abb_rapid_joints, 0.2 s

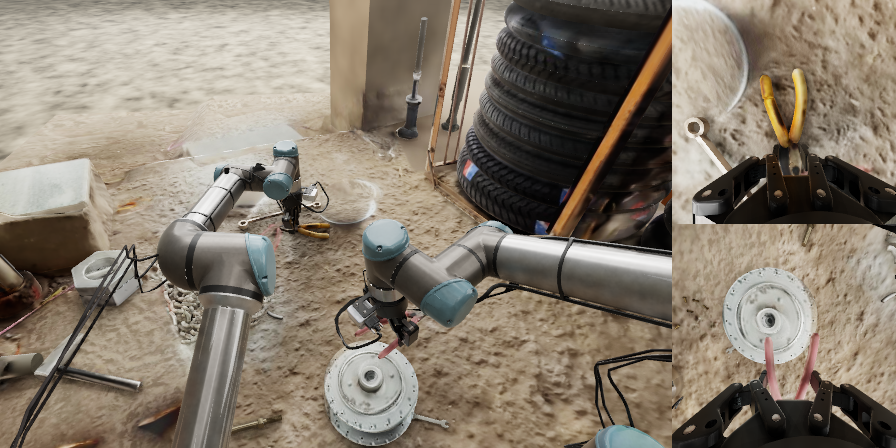R joints 125 -92 118 -115 -100 94, 307 -96 152, 9 -15 -98, 86 51 0, 70. L joints -100 -156 -33 -80 90 -81, 839 126 10, 0 0 -100, -95 32 0, 38. Camera -142 69 855, 76 -7 -65, -9 -100 0
T_ROB_R: MoveAbsJ [124.9,-91.7,117.8,-115.0,-100.2,94.4], vmax, fine, tool0;
T_ROB_R: g_MoveTo 70.3;
T_ROB_L: MoveAbsJ [-100.2,-156.4,-32.8,-80.4,89.9,-81.2], vmax, fine, tool0;
T_ROB_L: g_MoveTo 37.7;

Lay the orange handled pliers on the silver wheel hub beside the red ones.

T_ROB_R: MoveAbsJ [137.2,-94.4,120.7,-113.2,-99.7,106.7], vmax, fine, tool0;
T_ROB_R: g_MoveTo 39.1;
T_ROB_L: MoveAbsJ [-100.1,-156.3,-33.0,-80.4,89.9,-81.1], vmax, fine, tool0;
T_ROB_L: g_MoveTo 5.0;
